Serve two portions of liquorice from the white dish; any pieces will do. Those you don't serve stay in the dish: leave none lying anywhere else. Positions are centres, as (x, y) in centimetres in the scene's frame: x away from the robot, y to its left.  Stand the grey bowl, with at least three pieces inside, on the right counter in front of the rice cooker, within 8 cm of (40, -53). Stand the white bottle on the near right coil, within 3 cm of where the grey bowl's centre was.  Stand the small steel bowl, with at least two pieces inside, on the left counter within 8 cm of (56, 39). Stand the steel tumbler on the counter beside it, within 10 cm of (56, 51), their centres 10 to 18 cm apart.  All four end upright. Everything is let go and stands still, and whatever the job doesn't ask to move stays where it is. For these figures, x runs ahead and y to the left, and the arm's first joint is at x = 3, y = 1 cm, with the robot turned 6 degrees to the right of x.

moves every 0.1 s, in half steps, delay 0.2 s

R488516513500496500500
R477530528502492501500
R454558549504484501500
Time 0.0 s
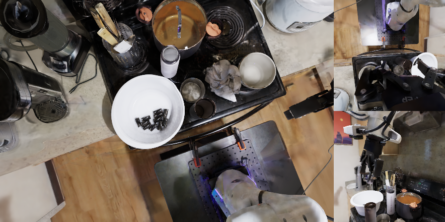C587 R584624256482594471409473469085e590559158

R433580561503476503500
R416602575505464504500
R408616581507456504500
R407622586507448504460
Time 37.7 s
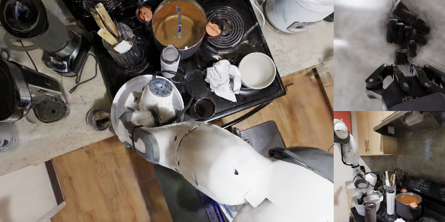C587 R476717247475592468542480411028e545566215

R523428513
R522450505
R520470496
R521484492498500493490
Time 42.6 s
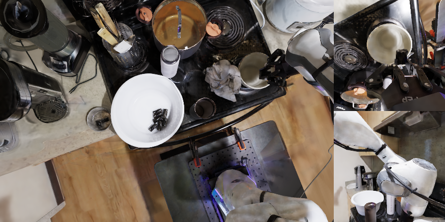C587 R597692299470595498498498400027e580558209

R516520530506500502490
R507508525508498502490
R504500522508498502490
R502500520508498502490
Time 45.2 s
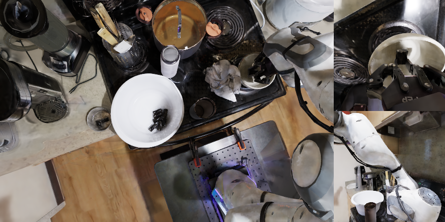C587 R592715305469595500499500400027e577568229

R500508500500500500514
R499504496500500500509
R506480494500500500509
R511458491
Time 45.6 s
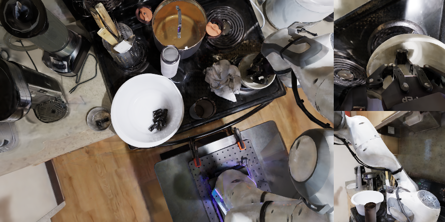C587 R591717305469595500499500400035e577569230

R509416484499506496500
R505380476498510493500
R471348458494520492500
R438332437492526491500
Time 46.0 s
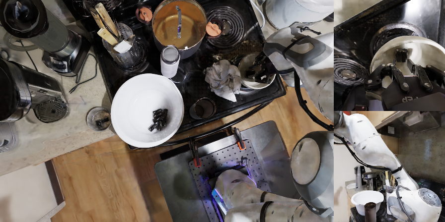C587 R595709306472596502496501400036e577565223

R406336417491532489495
R390344401490536486495
R381360390490540484500
R378372385491542483500
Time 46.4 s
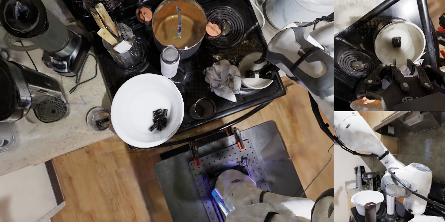C587 R586689303479598502483498402031e578558206

R378390381491542481500
R378404379489542480500
R379432377491540481500
R381456378492538479500
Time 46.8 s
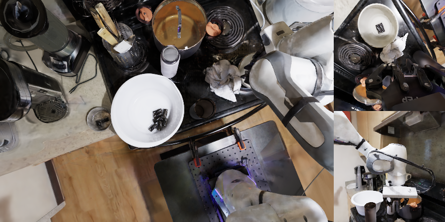C587 R566671290487599501463496407031e580554183

R391492393493532481500
R403518407493526481500
R437536426494520486500
R466544441495514488500
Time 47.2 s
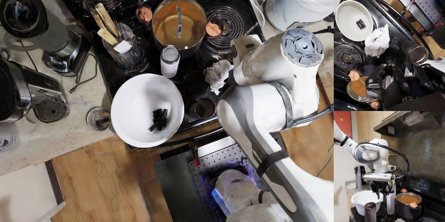C587 R546666277493600499449496414031e579554170

R491534462499510491500
R503522478500508494500
R509512486501506496500
R507508490
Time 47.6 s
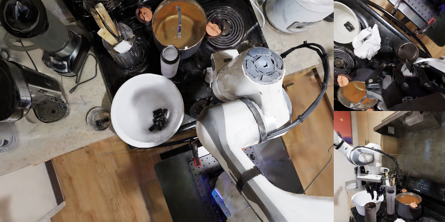C587 R540670271497600497445496417031e578555169

R507508492
R507508492
R507506492
R506502494
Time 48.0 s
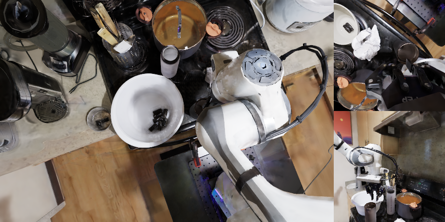C587 R541671270497600497443496418031e578555169

R506498495
R503496497
R502496499
hold
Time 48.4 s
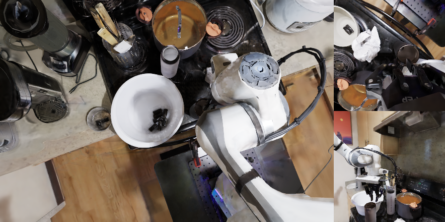C587 R541671270498600497443497418031e579555169

hold
hold
hold
hold
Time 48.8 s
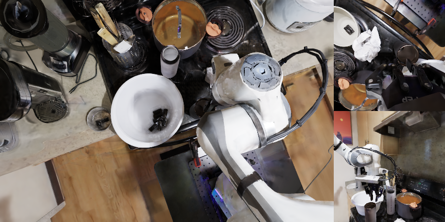C587 R541671269498600498443497418031e579555169

R502522507
R506542514
R505560516
R504572514
R503568511
R501560509
R500546508
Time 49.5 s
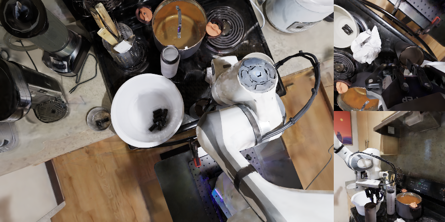C587 R542679270498600499442498418031e578554173

R500536506
R500528506
R501522504
R501516502498496499470
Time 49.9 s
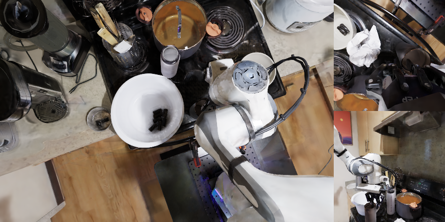C587 R542685270498600498442497418031e576554177

R502510499498496499470
R502506499500496500473
R502504501500496500482
R501504502500498500491
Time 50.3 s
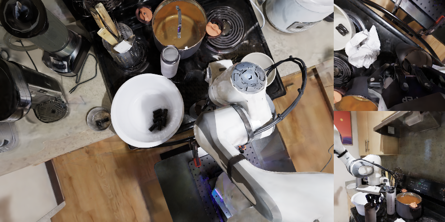C587 R542686270499600498443497418010e576554178

R501502502500498500493
R502492499500498500493
R503482497500498500493
R503460497
R503438497
R502438501
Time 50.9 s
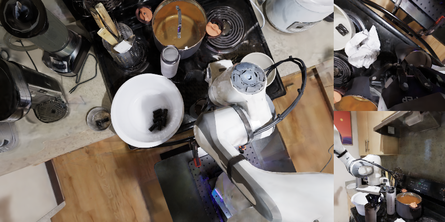C587 R542685270499600498443498418008e577554177

R500444506
R500460506
R501474504
R501482502
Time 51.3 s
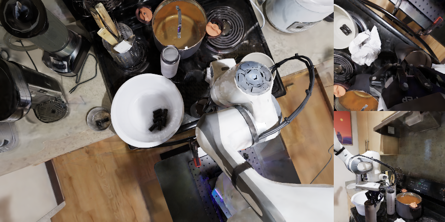C587 R542680270498600499443498418008e578554173

R501484502
R501484504
R501484504
R501488504
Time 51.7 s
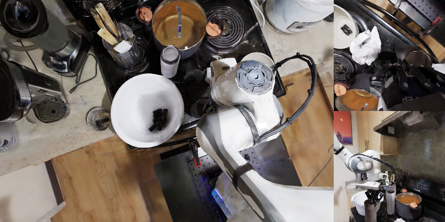C587 R542679270499600498443498418008e578554173

R499494502
hold
hold
hold
